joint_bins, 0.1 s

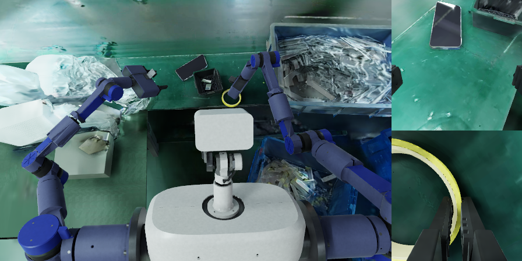R joints -1 100 87 -46 1 84 -43, 648 -147 16, 9 12 -99, 80 -61 0, 6. L joints -12 64 -25 -73 -76 42 24, 661 203 122, 42 -64 -65, -84 -55 0, 82. Camera 14 59 1218, 35 -1 -94, -4 -100 -1

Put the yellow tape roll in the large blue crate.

127 128 128 123 128 133 128 0 128 128 128 128 128 128 128 255
